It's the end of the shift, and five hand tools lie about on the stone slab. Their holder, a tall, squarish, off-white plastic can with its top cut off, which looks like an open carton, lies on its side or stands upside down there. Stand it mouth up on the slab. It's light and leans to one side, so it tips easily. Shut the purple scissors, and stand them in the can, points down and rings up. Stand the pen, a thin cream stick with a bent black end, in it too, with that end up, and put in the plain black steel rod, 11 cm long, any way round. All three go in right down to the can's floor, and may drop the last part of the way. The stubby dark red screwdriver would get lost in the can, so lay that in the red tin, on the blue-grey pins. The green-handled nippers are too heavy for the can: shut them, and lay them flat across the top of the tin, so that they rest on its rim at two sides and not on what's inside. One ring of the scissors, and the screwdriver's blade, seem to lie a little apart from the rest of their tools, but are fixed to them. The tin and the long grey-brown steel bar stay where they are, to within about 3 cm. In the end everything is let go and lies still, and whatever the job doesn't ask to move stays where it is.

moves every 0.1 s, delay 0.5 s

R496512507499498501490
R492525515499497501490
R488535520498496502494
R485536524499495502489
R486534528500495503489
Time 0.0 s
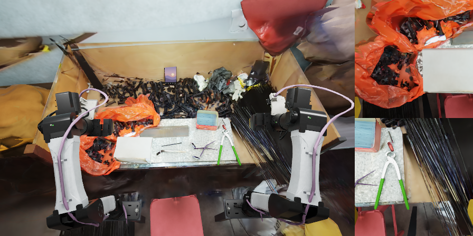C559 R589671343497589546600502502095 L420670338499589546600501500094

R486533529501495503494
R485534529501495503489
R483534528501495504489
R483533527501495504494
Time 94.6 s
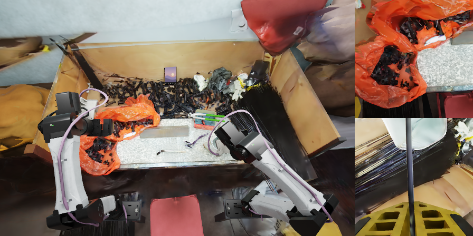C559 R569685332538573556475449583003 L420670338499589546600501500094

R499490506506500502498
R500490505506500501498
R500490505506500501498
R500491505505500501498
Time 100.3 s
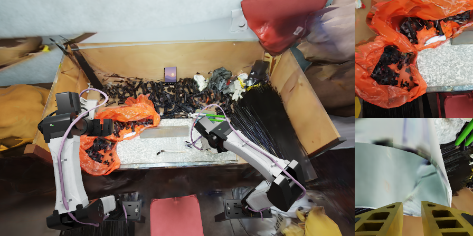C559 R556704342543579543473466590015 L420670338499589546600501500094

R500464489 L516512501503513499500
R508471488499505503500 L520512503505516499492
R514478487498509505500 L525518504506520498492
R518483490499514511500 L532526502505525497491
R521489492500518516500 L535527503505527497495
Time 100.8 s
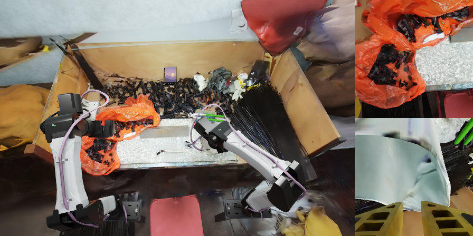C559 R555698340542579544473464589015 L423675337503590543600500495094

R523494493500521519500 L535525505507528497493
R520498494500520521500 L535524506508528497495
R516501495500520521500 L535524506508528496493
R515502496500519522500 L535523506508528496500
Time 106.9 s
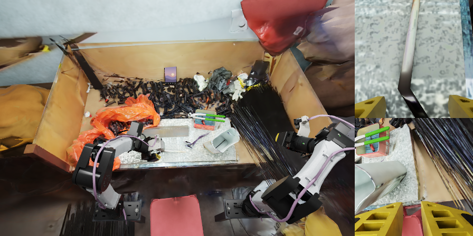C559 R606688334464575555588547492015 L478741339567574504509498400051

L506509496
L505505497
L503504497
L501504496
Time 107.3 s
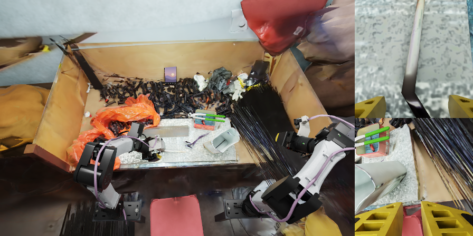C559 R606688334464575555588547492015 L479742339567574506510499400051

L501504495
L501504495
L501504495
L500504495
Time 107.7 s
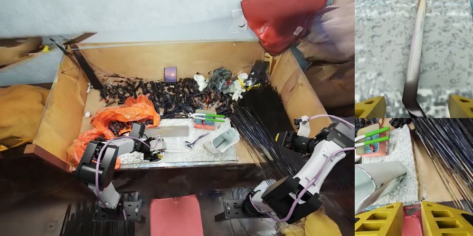C559 R606688334464575555588547492015 L481744340568573506510499400051

L500504496
L499504496
L499504496
L498504496
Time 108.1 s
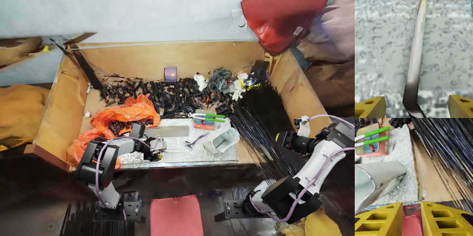C559 R606688334465575555588547492015 L481744340569572506510499401051

L498504496
L498503497
L498503497
L498503498
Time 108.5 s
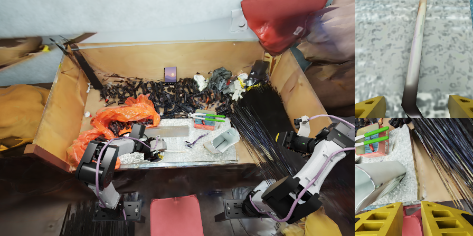C559 R606688334465575555588547492015 L481744340570572507510499401051

L498503498
L498503498
L498503498
L498503498
L498503498
L498503498
L499503498
L498503498
L498503498499500501460
L498503498499500501460
L498503498499500502466
L498503498498500502472
L498503498499499502472
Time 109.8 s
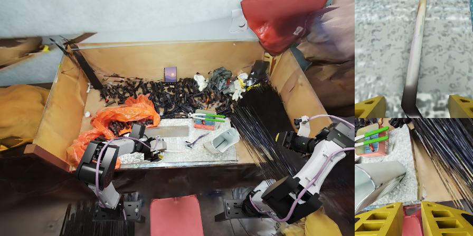C559 R606688334465575555588547492015 L481744339570571507510499401051

L498503498499500502472
L498503498
L498503498
L498503498
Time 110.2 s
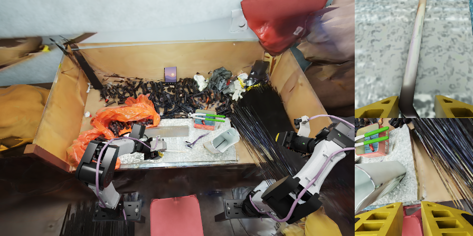C559 R606688334465575555588547492015 L482744339570571506510499400029

L498503498
L498503498
L498503498
L498503498
L498503498
L498503498
L498503498
L498503498
L498503498
L498503498
L498481498
L498459498
L497448499505502506490
L499439507514504508490
L501440513522507509490
L500446514525509511490
L499451514526510512490
L498450515528510513490
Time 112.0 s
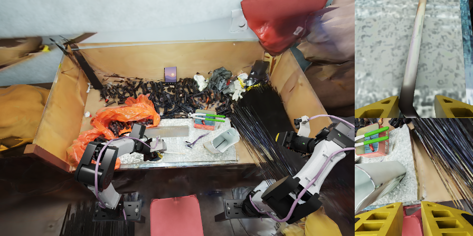C559 R606688334465575555588547492015 L480741335566575501510492401029

L499447517529510512490
L499445518530511512490
L499444519530511512490
L499444519530510512490
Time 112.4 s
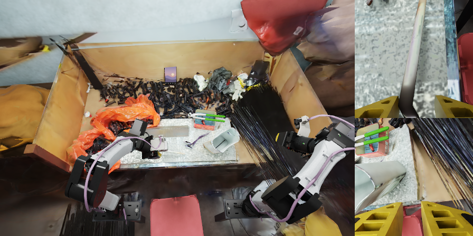C559 R606688334465575555588547492015 L480730335555583507501508400029

L499443518530510511490
L499442517531510511490
L499441517531510511490
L500440517531510511490
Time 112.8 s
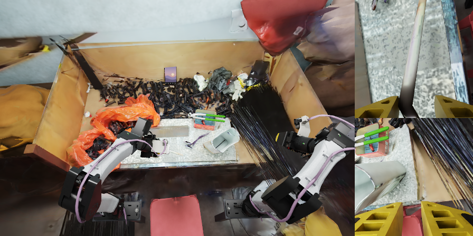C559 R606688334465575555588547492015 L479721335542589518487525404029

L500439517531510510490
L500438517531510510490
L502437516531510510490
L504436515530510509490
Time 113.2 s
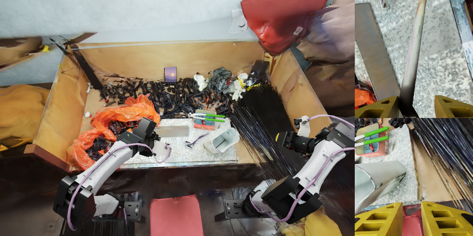C559 R606688334465575555588547492015 L478713336529590531470540413029

L510436512530509508490
L515437510529509507490
L522438507528508506490
L527438506527507505490
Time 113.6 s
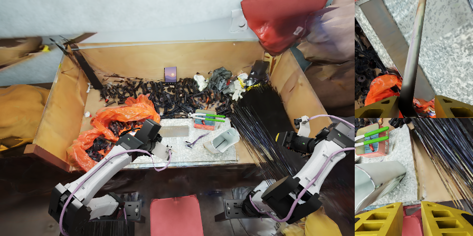C559 R606688334465575555588547492015 L477705337519587546452549427029

L533441505526505504490
L537446504524504504490
L528455505519501501490
L528456504517500499490
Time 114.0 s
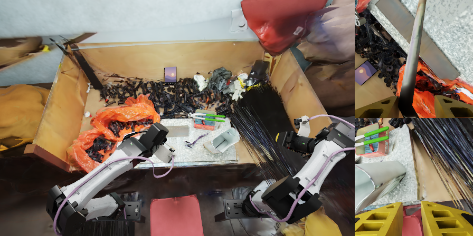C559 R606688334465575555588547492015 L481696336513579559435552445029

L530455502517500497490
L534454501516501496490
L539457498515501496490
L539458499514500495490
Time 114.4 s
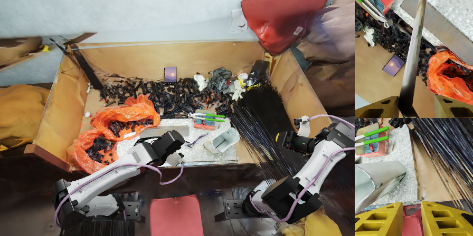C559 R606688334465575555588547492015 L493688334511570571423551462029

L541458498514500495490
L529462500511499493490
L528462500511499493490
L530461499511499493490
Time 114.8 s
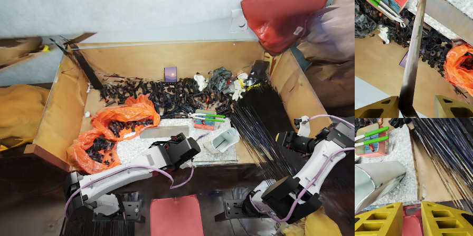C559 R606688334465575555588547492015 L503684332509563577418548470029

L539459497512500494490
L531464497510500493490
L529465497509499494490
L526465499509499494490
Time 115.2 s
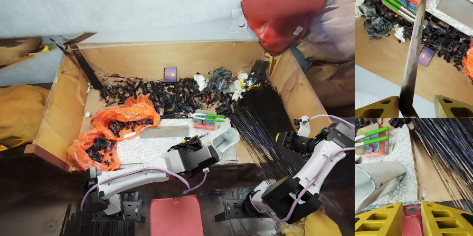C559 R606688334465575555588547492015 L515681330509557581414545478029

L529462499510499493490
L526466498509500494490
L517469499507499494490
L511476503506499493490
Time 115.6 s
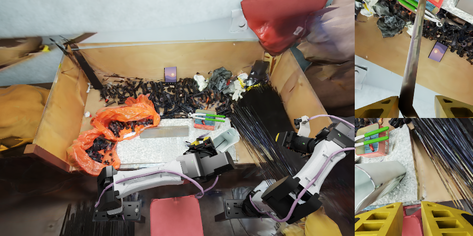C559 R606688334465575555588547492015 L526678327510552585411543484029

L505482506505499493490
L505485507505499492490
L506487507504499492490
L507486507504499491490
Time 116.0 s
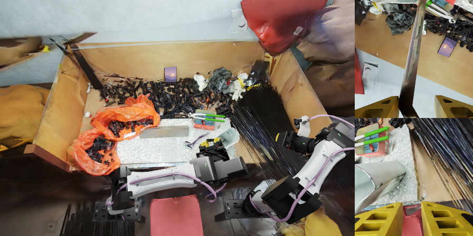C559 R606688334465575555588547492015 L536675325510547588410542488029

L508486507504499491490
L508488507504499491490
L508489507504499491490
L507486506504499491490
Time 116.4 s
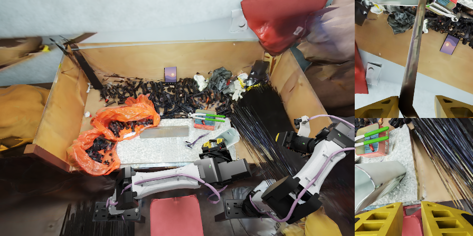C559 R606688334465575555588547492015 L536676325509546588409540489029

L506483506504499491490
L505480506504499490490
L504480506503499490490
L504480505503499491490
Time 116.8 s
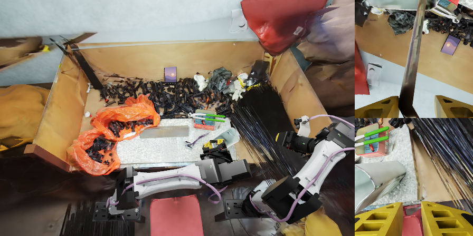C559 R606688334465575555588547492015 L537678326509545589409539489029

L504478505503499490490
L503479504503499491490
L502481503502499492490
L501483502501499494490
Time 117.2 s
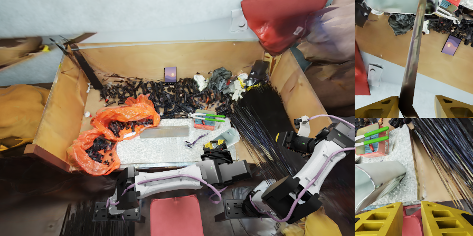C559 R606688334465575555588547492015 L538680326509544589409539490029

L499486502501500495490
L498491501
L497497501
L496499501
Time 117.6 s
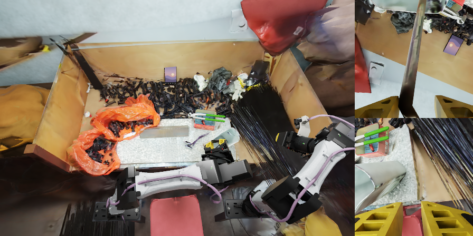C559 R606688334465575555588547492015 L539678326511543590410543490029

L496502501
L497504500
L499504499
L500502499
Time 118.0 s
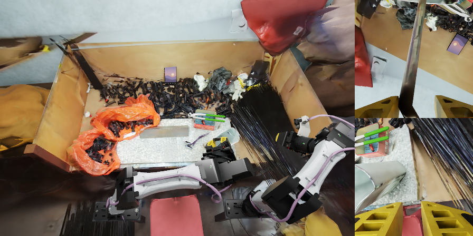C559 R606688334465575555588547492015 L540674327513541590412548491029

hold
hold
L501513503500499497490
L501525506500497494490
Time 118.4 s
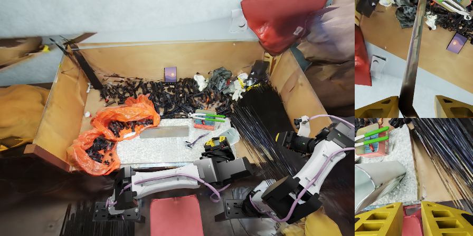C559 R606688334465575555588547492015 L539674327512541590412547491029

L509530509499498502490
L518527511498500509490
L526526511497502516490
L528536510495503524490
L523545508494504530490
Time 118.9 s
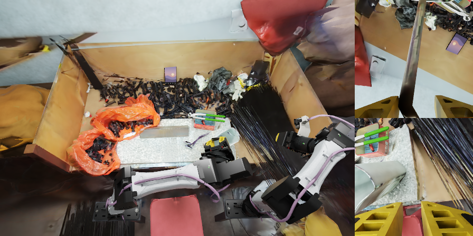C559 R606688334465575555588547492015 L538678327512541590412547491029

L517547506493505532490
L508539504494504526490
L504535503495503523490
L502532502495503521490
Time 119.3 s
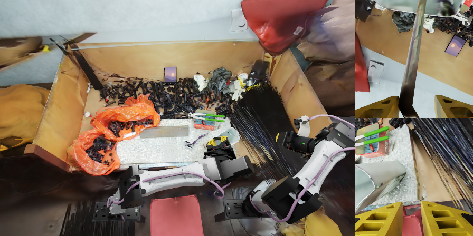C559 R606688334465575555588547492015 L544682331508542590409540490029

L504532502495503519490
L504533502496502518490
L502533502496502516490
L500530501496501513490
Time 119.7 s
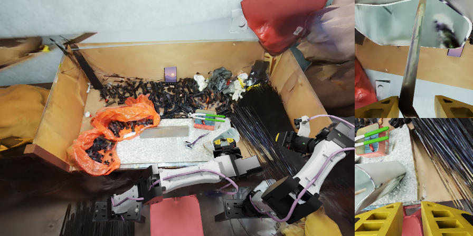C559 R606688334465575555588547492015 L549691333501547588402519492029

L499528501497501511490
L499527501497501510490
L500528501497501510490
L501529501497501509490
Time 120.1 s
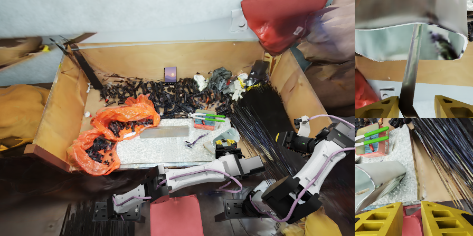C559 R606688334465575555588547492015 L550695334498548588401508493029

L501529501497501509490
L501528501497501508490
L501526501497500508490
L501526501497500507490
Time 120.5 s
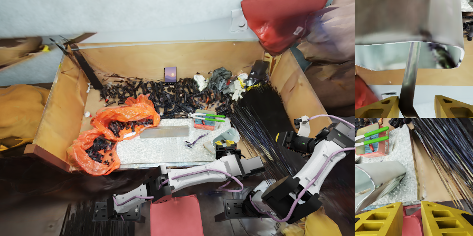C559 R606688334465575555588547492015 L550697334496548587400504494029

L501524500497500507490
L500522500497500506490
L500518500497500505490
L500511500498500503490
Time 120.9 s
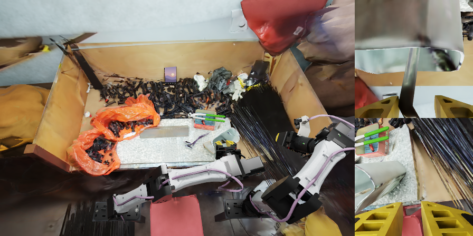C559 R606688334465575555588547492015 L550698334496549587400502494029

L500502500
L500497500
L500497500
hold
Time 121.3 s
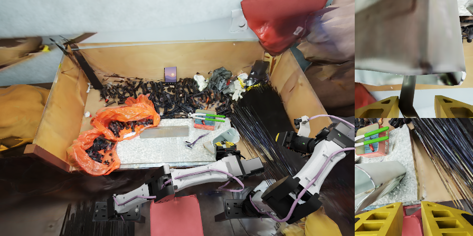C559 R606688334465575555588547492015 L550703334494550586400497494029

L500499500500500500514
L499499500500500500512
L500499500500500500511
hold
